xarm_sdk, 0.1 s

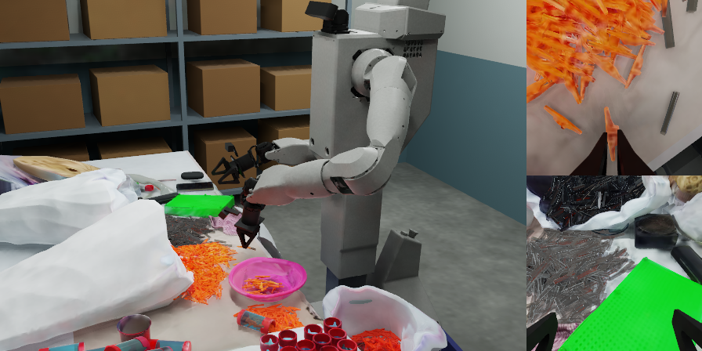R 444 -251 156, 93 0 -37, 1 -100 2, 89. L 453 120 49, 13 -16 -98, -66 -75 4, 8. Camera 951 1708 897, -31 -89 -34, -94 33 0
right.set_servo_cartesian([443.6, -250.6, 155.9, 177.3, -68.4, 3.2])
right.set_gripper_position(842)
left.set_servo_cartesian([453.3, 120.1, 48.6, 177.7, -11.8, -40.5])
left.set_gripper_position(76)

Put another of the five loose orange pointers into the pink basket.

right.set_servo_cartesian([443.6, -253.8, 155.9, 177.3, -68.4, 3.2])
left.set_servo_cartesian([465.5, 197.3, 82.1, 180.3, -11.9, -31.4])
left.set_gripper_position(25)
